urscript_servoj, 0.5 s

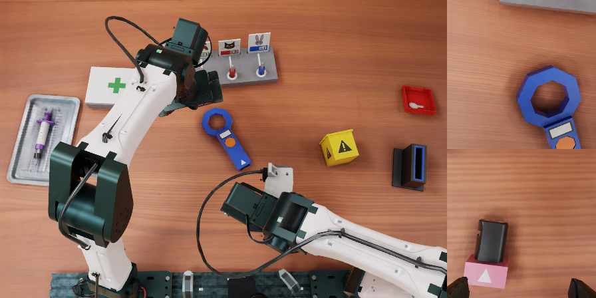R joints 61 80 48 -53 18 63, 160 -71 80, 32 -7 -94, -6 -100 6, 62. L joints -21 112 92 -56 0 -32, 399 102 115, 22 -10 -97, 19 -97 14, 95. Camera 22 29 897, 32 1 -95, -1 -100 -1
servoj([1.0661, 1.3899, 0.8334, -0.9219, 0.3198, 1.0979]) # right
rq_move(89) # right
servoj([-0.3638, 1.9561, 1.5984, -0.9824, 0.0075, -0.5592]) # left
rq_move(2) # left

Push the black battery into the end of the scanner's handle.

servoj([1.1797, 1.4756, 0.8890, -0.9348, 0.2491, 1.3645]) # right
rq_move(90) # right
servoj([-0.4851, 2.2443, 1.9197, -1.2383, -0.0026, -0.9774]) # left
rq_move(0) # left
